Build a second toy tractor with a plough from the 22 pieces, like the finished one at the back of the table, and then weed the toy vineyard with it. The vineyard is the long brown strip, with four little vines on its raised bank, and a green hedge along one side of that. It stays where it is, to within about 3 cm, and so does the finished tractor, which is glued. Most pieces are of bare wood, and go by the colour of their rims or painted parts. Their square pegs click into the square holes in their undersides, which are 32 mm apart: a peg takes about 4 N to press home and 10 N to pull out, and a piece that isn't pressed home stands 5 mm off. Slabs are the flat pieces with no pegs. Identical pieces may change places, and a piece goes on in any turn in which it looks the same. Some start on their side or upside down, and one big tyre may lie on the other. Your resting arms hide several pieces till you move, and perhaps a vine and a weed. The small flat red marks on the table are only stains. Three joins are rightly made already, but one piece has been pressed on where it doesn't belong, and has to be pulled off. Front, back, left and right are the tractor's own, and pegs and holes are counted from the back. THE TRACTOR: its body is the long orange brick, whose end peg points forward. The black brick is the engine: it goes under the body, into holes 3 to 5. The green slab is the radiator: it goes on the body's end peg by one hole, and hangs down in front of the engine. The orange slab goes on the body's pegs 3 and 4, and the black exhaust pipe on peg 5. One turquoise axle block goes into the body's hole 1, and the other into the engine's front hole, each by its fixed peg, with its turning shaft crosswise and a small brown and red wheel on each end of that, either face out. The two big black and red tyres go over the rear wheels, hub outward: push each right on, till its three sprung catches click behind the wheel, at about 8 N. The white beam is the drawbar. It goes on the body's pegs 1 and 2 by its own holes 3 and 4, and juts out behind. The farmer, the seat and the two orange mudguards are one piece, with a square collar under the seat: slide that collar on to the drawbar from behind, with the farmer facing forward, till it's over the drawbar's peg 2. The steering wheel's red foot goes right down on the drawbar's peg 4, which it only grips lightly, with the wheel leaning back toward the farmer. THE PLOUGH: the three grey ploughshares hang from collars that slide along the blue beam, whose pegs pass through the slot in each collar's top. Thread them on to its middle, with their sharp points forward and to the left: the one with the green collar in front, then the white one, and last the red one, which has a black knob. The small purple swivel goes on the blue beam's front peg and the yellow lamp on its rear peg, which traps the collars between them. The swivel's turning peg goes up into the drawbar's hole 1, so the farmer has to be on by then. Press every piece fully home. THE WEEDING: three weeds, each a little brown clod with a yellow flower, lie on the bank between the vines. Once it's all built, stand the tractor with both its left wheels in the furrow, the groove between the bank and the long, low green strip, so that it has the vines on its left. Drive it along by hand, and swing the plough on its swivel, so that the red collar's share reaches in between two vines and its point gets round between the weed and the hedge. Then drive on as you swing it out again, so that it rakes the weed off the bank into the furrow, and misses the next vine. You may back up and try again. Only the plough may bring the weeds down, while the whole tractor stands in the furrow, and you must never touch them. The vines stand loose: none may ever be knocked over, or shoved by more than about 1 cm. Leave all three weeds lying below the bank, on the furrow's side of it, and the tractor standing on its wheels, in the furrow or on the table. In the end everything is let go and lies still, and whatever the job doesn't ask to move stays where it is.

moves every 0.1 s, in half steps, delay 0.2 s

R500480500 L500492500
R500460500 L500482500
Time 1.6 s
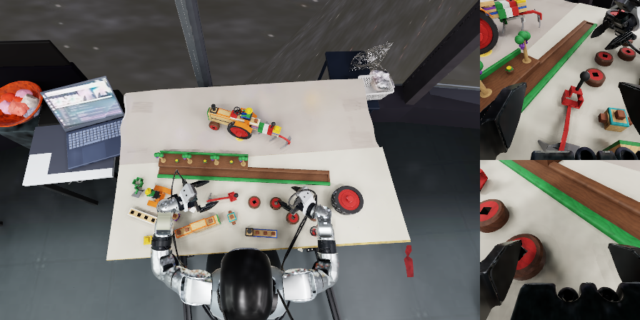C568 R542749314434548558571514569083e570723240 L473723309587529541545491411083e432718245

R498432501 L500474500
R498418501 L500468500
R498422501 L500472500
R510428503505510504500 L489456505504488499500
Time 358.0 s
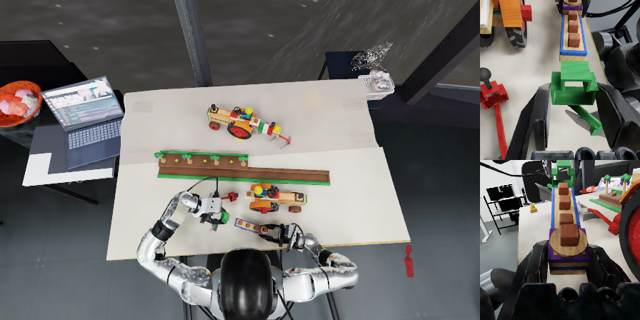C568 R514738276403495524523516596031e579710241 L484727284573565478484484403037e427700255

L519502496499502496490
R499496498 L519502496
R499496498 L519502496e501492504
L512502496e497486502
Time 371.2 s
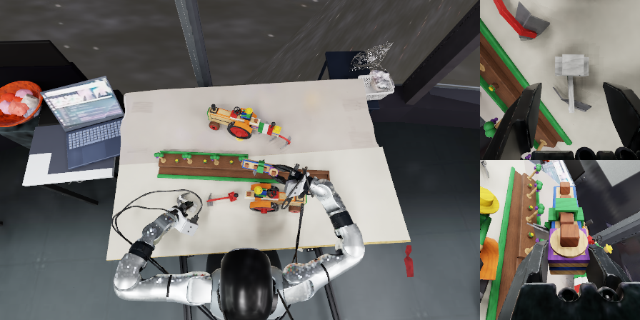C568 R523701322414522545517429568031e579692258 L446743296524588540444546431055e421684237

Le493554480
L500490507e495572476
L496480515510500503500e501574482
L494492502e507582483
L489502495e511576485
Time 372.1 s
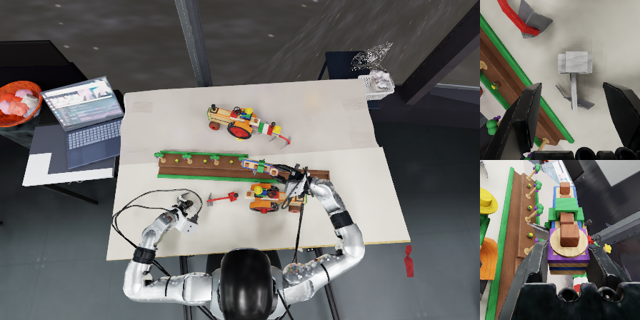C568 R523700323414522545517429568031e579692258 L445743297524588541444547432055e421700233

L499502496
hold
hold
hold
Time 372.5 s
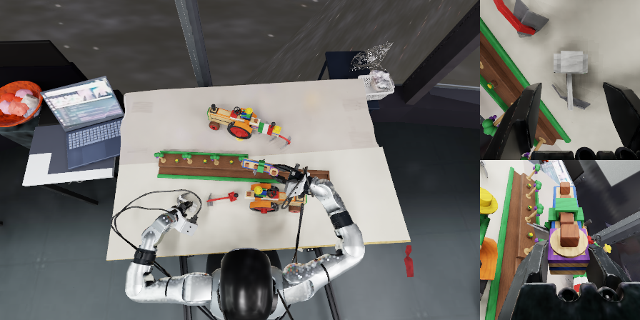C568 R523700323414522545517429568031e579692258 L445743296523588541445547431055e422702232

hold
hold
L506518508
L508530514
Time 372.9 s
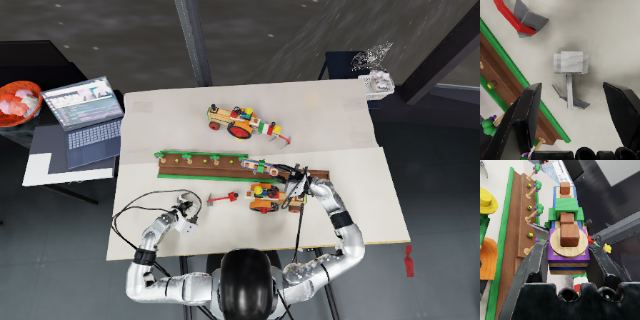C568 R523700323414522545517429568031e579692258 L445743296523588541445547431055e422703232

L509538516
L504534509
L502522506
L500516507
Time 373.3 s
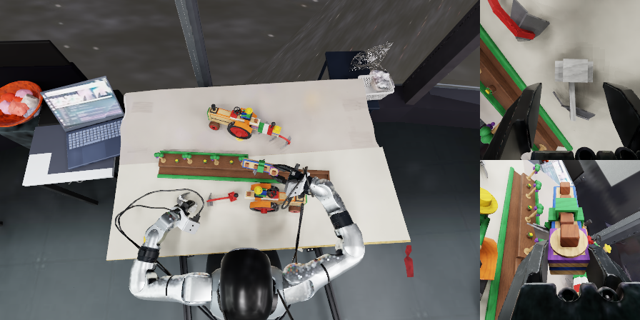C568 R523700323414522545517429568031e579692258 L447748298524588541445547431055e423705234

L503516508
L504516509
L504516509
L504516509
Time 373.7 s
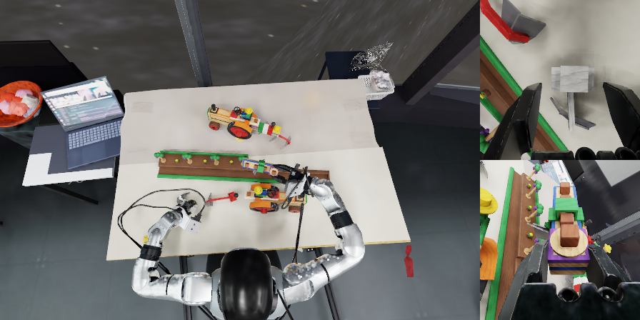C568 R523700323414522545517429568031e579692258 L447751299524588541445547431055e424707235

L505516506
L502510503500500500468
L502504503500500500468
L502500503500502500481
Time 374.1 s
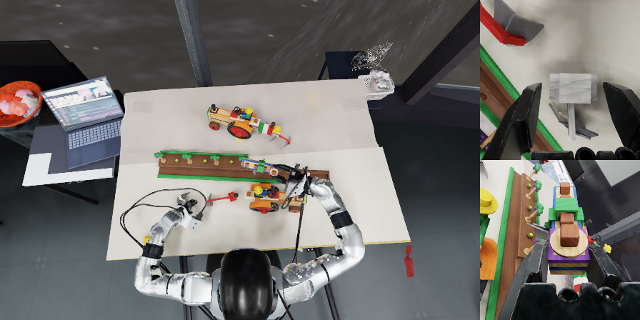C568 R523700323414522545517429568031e579692258 L448754300523588541445546431049e425709237

L501500502500502500487
L501500502500500500487
L501500502500500500487
hold
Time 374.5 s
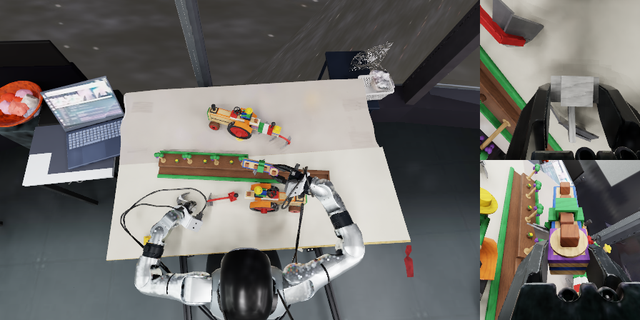C568 R523700323414522545517429568031e579692258 L448754301523588541445546431037e425709237

hold
hold
hold
L500482500
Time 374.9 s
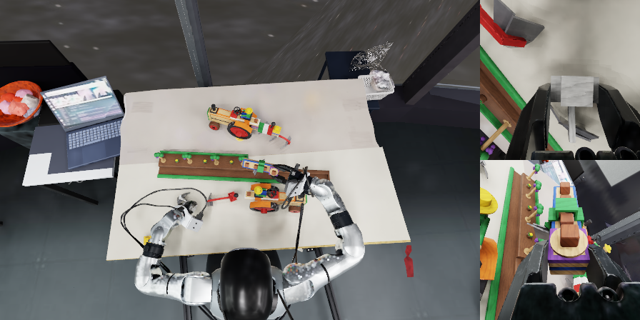C568 R523700323414522545517429568031e579692258 L448754301524588541445546431037e425709237

L500462500
R501502502502500499490 L515440514504498492490
R501504504 L528428529509494481490
R501504504503500498490 L527442527509494481490
R502506503 L529448533508494480490
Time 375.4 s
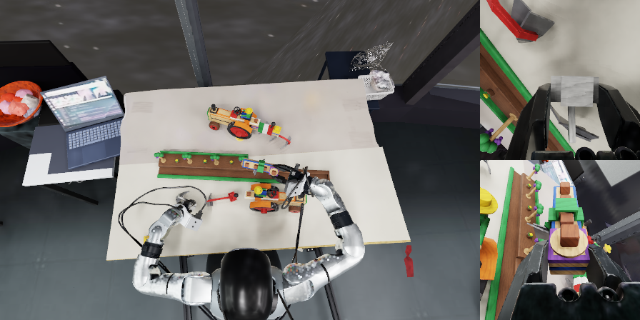C568 R523700323414522545517428568031e579692258 L449748302524588541446547431037e424707238

R502506503 L536450543508494477490
R502506503503500498490 L543446553509494471490
R501506502 L526472528503496480490
R501504502 L527472530501496482490
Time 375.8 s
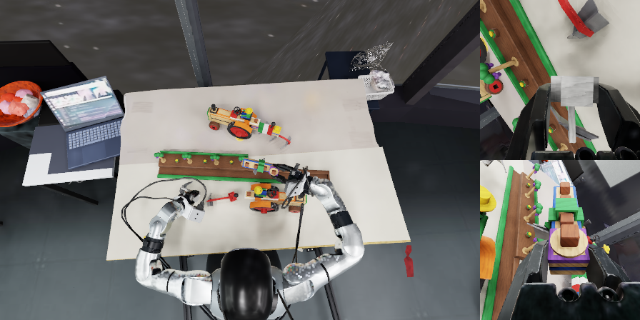C568 R523701323414522545517427567031e579692259 L455737309533581548454558433037e425707243

R502504503 L534466537503496480490
R504506505503500500490 L546452550504496475490
R501504502 L528474529501498484490
R501504502 L530472528501498484490
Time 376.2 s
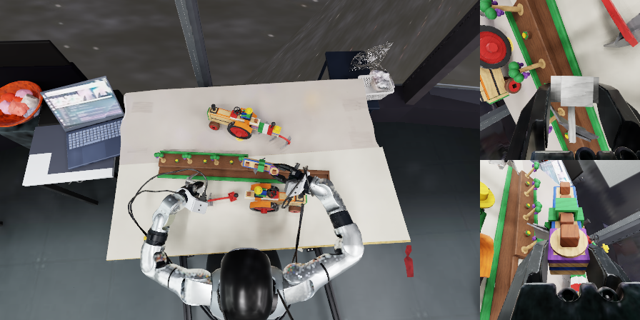C568 R523701324414522546517426566031e578692259 L461731316542575551463565434037e428709249

R504504502 L539464533503500483490
R504504502 L551450547504500478490
R501504502 L531470529501500484490
R501504502 L533472525501500487490
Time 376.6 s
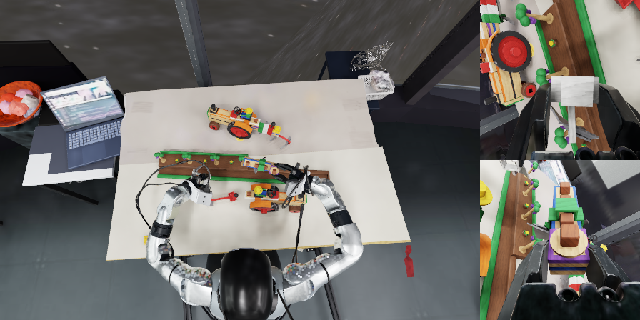C568 R524701324414521546517426565031e578693259 L467724323549569553470570435037e431709256

R501504502502502499490 L543462528502500486490
R504502502 L557448538503502483490
R503502500 L535468524500500490490
R501504502 L537470520500500490490
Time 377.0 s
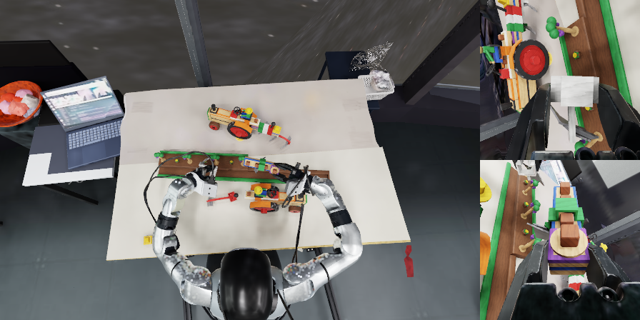C568 R524701324414521547517425564031e578693259 L474718329555564554477574436037e435708262

R503504500 L548462522502502489490
R503504500501500502490 L560448528503502488490e531472539
R503504500 L539466519503500493490e518476524
R504504502 L538476512500502493490
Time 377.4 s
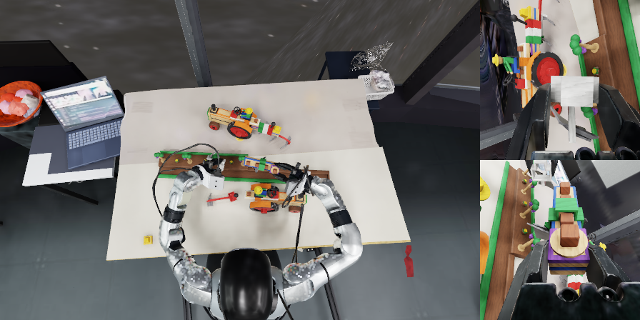C568 R524701325414520547517425564031e578693259 L482711333560559554482575437037e440706268

R504504502 L546478506499504491490
R504506502 L547470508500504490490
R501506502500502500490 L539474506500504493490
R500506500 L531480505501502494490
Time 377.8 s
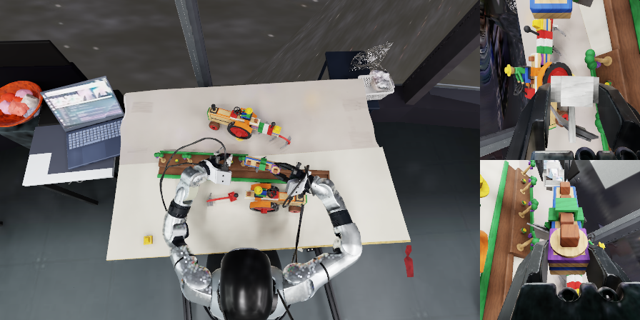C568 R525701325414520547518425563031e578694259 L489707335562557553484576437037e444703272

R502506499 L527486500
R500504497 L525488497
L525486497
L525486497
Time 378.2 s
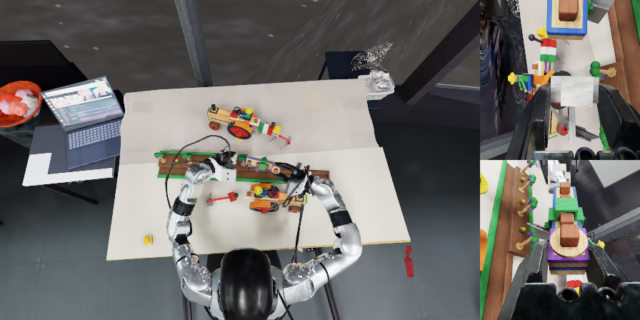C568 R525702325415519548518424563031e578694259 L493706336564556552486575435037e446702274

L525486497
L526486496
L519486496
L513488498
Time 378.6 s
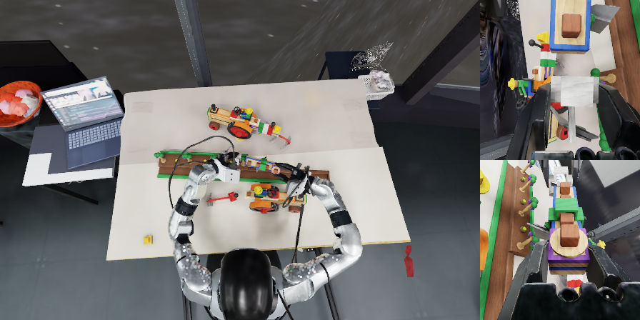C568 R525702325415520548518425563031e578694259 L497706335565556552487575435037e447703274

L509488499
L507488500
L507488500
L507488500
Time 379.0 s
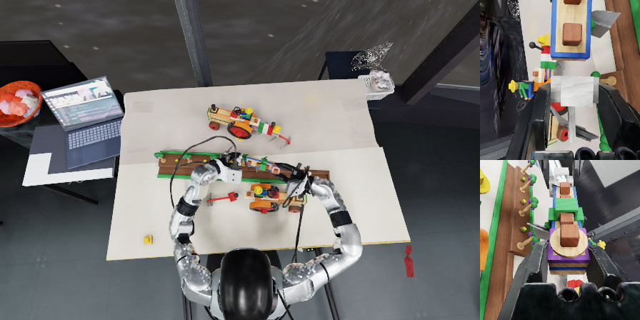C568 R525702325415520548518425563031e578694259 L498705335565556552486575435037e448703275

L507490500
L504494499
hold
hold
hold
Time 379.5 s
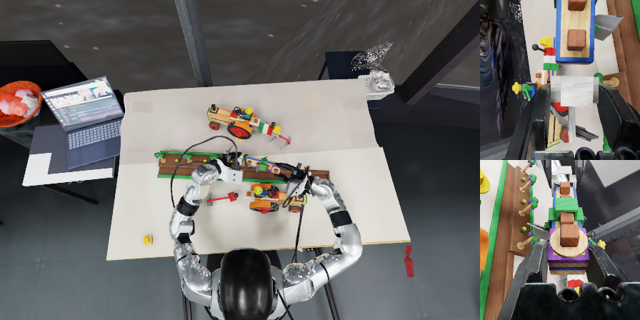C568 R525702325415520548518425563031e578694259 L499704335565555552486576437037e448703275

hold
L507502500497502492490
L512506499494502485490
L510508497492502479490
L503508498492500479490
L506504498495500484490
L508502497497500490490
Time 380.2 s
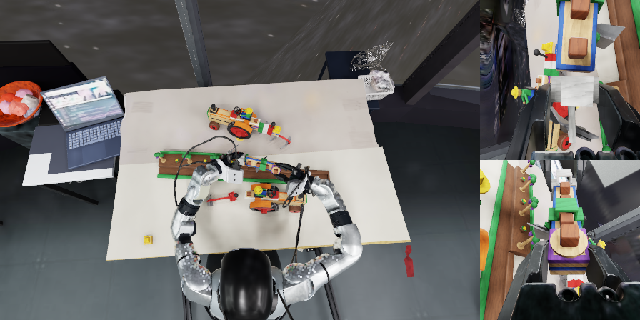C568 R525702325415520548518425563031e578694259 L500705335569551551491576435037e449704275

L509504496496502495490
L509504496
L506500495
L506498495
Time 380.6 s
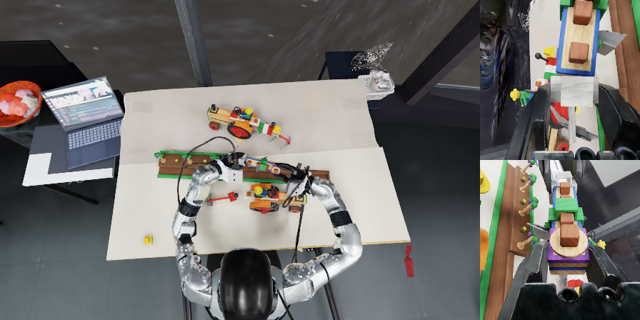C568 R525702325415520548518425563031e578694259 L501705335572548550495576435037e449705274

L506494495
L506492495
L506490495
L506488495
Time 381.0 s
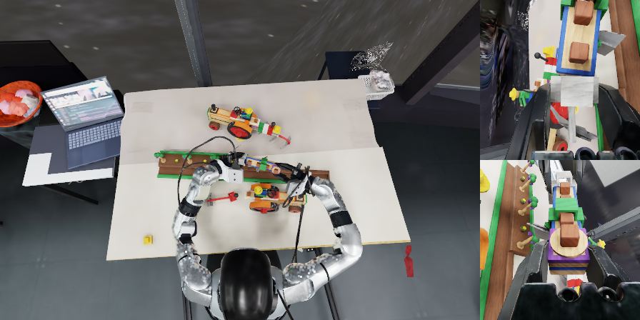C568 R525702325415520549518425563031e578694259 L502705335571549550495575434037e450705274

L506492495501502504490
L505492496504500509490
L505494496505500514490
L503496498506500515490
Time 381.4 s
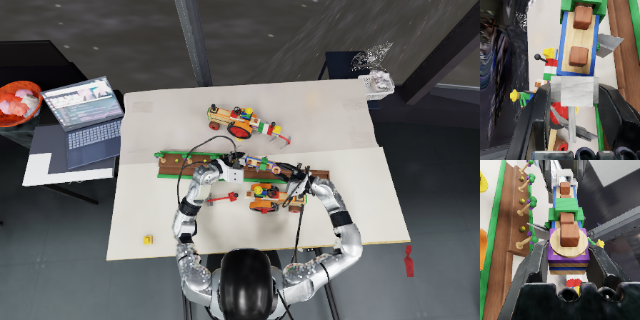C568 R525702325415519549519424563031e578694259 L502704334571550549494574434037e450704275

L504498499505500514490
L504498499505500511490
L503500500505498506490
L503502500
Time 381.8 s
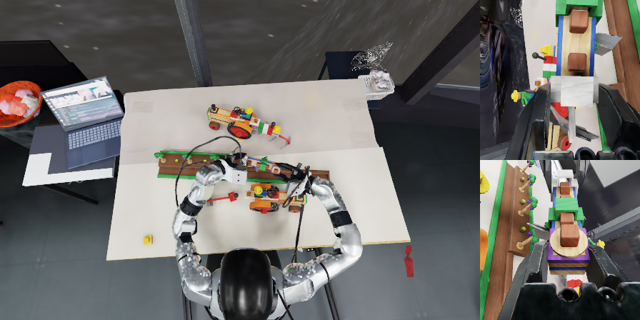C568 R525702325415519548519424563031e578694259 L503704334566555551487575435037e450703276

L504502499
L507502500
L507500500
hold
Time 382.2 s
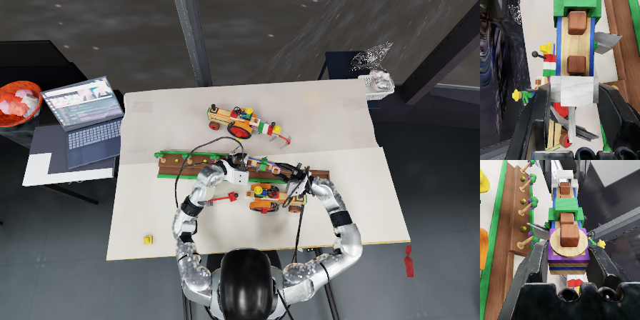C568 R525702325415520548518425563031e578694259 L503704334565556552486576436037e451702276

hold
hold
L515500497
L530500493
L540500491
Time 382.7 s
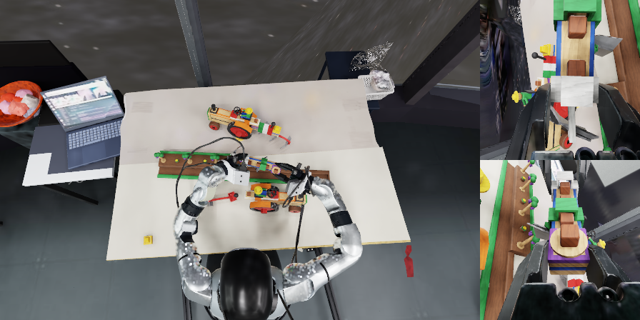C568 R525702325415520548518425563031e578694259 L504704333565556552486576436037e451703276

L540500491
L524500495
L519500496
L522500496
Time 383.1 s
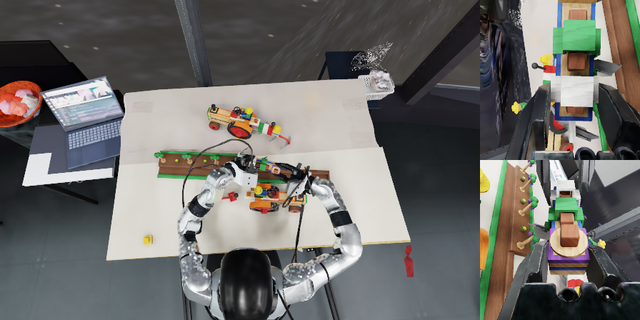C568 R525702325415520548518425563031e578694259 L511704332565555552486576436037e455703277

L525500494
L515498497
L512500499
L513498498
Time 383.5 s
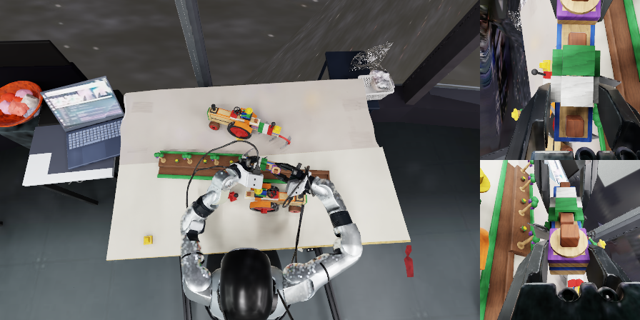C568 R525702325415520548518425563031e578694259 L515704331565555552486576436037e457703278

L516498498
L515500497
L516500498
L510498500
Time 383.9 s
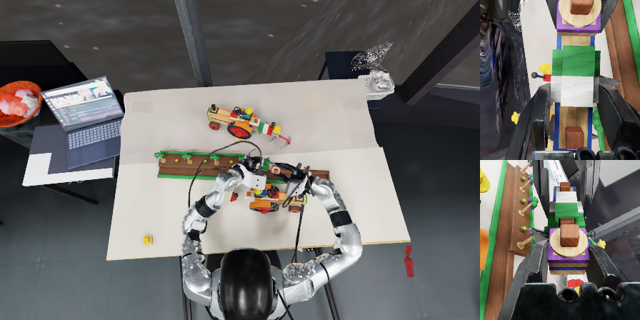C568 R525702325415520548518425563031e578694259 L517704330565556552486576436037e459703278

L506498501
hold
hold
hold
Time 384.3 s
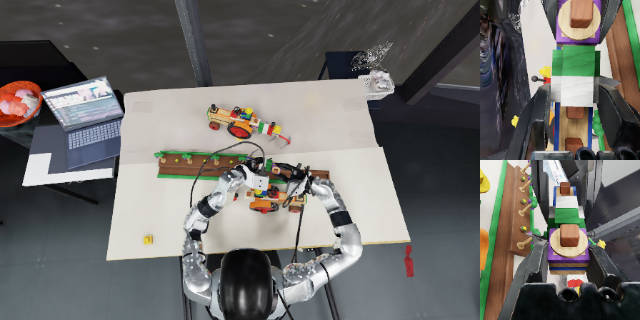C568 R525702325415520548518425563031e578694259 L519704330565555552486576436037e460703278

L500498500500500500519
L500498500500502500519
L500500500499502498514
hold
L486492488
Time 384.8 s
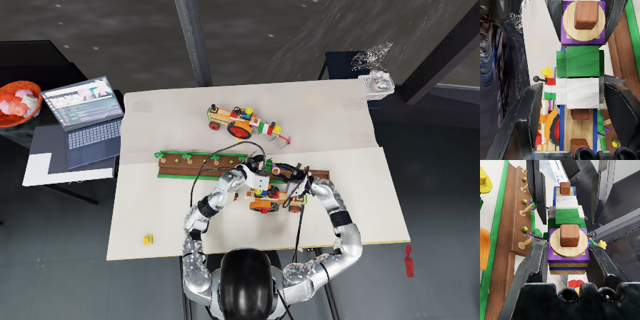C568 R525703325414520548518425563031e578694259 L519704330565555552486576437054e460703278

L474482477
L456476460496500498500
L446476453492500496500
L455482461494500495500
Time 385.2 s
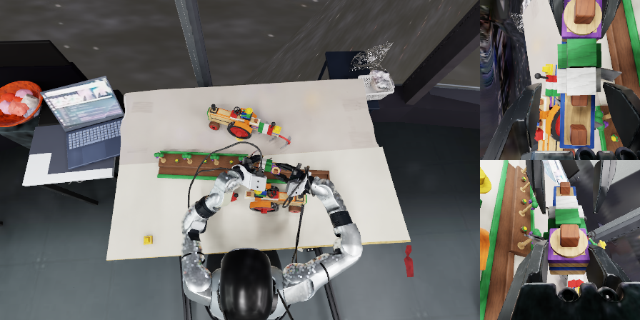C568 R525702325415520548518425563031e578694259 L516702328565555552486577437055e458703278

R497498500502498499490 L455500458488500494500
R493496497503496498490 L449518453484498495500
R492496496503494498490 L440524445479498495500e437508464
R495500496 L463514460486500495500e450494475
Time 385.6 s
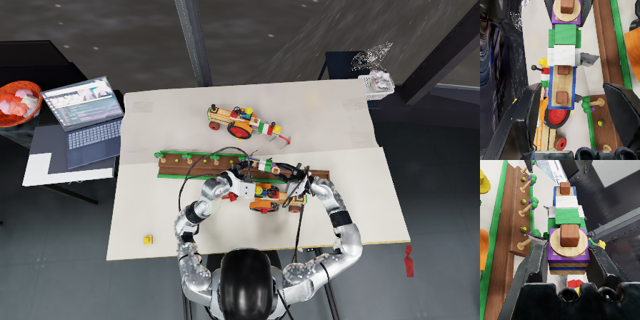C568 R525702325414519548518424563031e578694259 L507700321566556551489574433055e451704275

R491496494503494498490 L474532464482500496500
R486492491504490499490 L475554466474498494500
R483490490506488498490 L465566466469494495500
R481488487506486498490 L468568474470490492500
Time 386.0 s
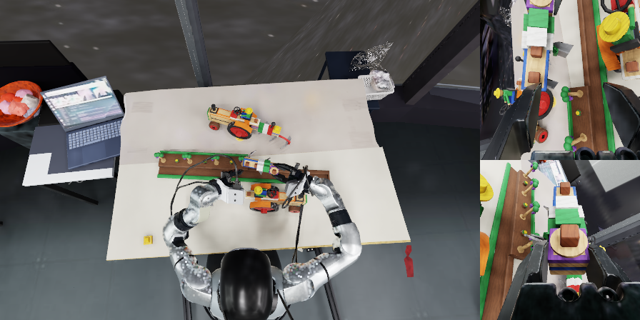C568 R523701324413519545515423562031e578694260 L499704315566559546492567426055e442705270

R482486489508488497490 L471572481470486490500e473526460
R485488489506490498490 L477560489476486490500e478516466
R485488489506490498490 L479562491476484490500
R481488487508486497490 L479572491473482487500
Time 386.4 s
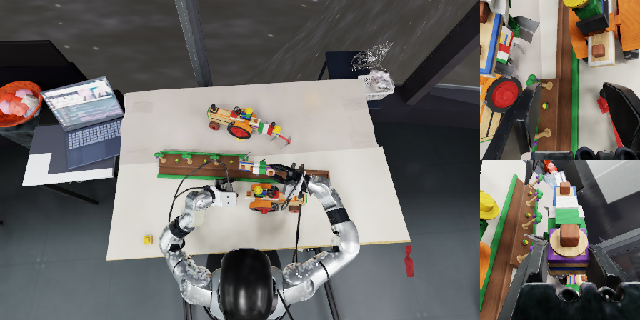C568 R520699322410518539510421561031e577694261 L493716311566563540501553415055e439711263

R482488489506488498490 L478564494476482490500
R486490491506490498490 L476560498479480491500
R491492491505492496490 L475560496480480492500
R490492493506492498490 L473562493480480492500
